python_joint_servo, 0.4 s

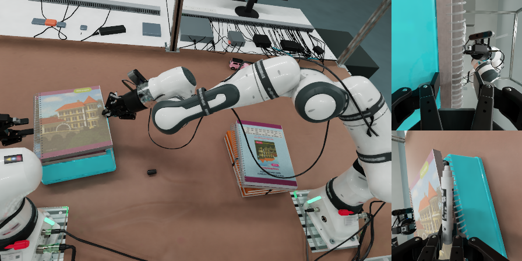R joints 50 57 23 -77 13 179 50, 357 309 150, 13 76 -64, -11 -63 -77, 16. L joints 17 36 32 -137 -59 69 89, 309 558 134, 20 -98 0, 1 0 100, 52. Camera -251 201 865, 58 -23 -78, -14 -97 18
right.servo_j([0.874, 0.996, 0.408, -1.342, 0.224, 3.116, 0.877])
right.gripper.move(0.016)
left.servo_j([0.303, 0.632, 0.563, -2.390, -1.034, 1.201, 1.558])
left.gripper.move(0.052)

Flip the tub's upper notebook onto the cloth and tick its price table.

right.servo_j([0.958, 1.113, 0.358, -1.135, 0.215, 3.060, 0.914])
right.gripper.move(0.000)
left.servo_j([0.311, 0.605, 0.554, -2.410, -1.037, 1.214, 1.552])
